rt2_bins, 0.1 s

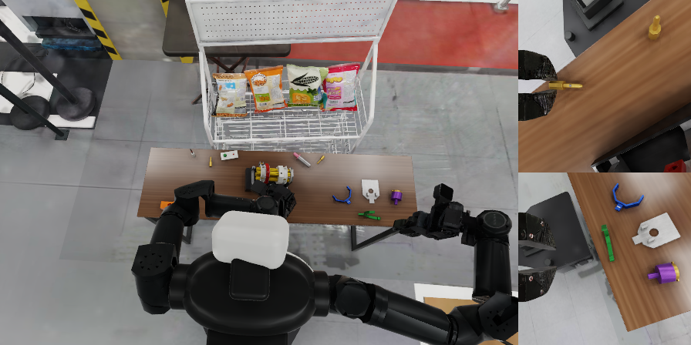R 228 -508 191, 3 20 -98, -36 -91 -20, 23. L 290 -111 40, -9 -15 -98, 83 -56 1, 11. Camera 4 -26 1327, 35 2 -94, 5 -100 -1

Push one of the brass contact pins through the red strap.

0 128 128 128 128 128 128 198 130 130 136 125 123 115 255
